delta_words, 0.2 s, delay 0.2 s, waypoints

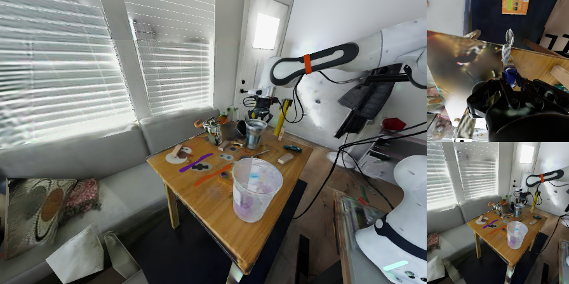R 250 336 684, -12 97 -20, 85 0 -52, 30. Camera 371, 1 54 84, 100 -1 0

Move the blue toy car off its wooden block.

R right 41 up 60 near 32 tipnear 1 cw 15 tipleft 1 close 30
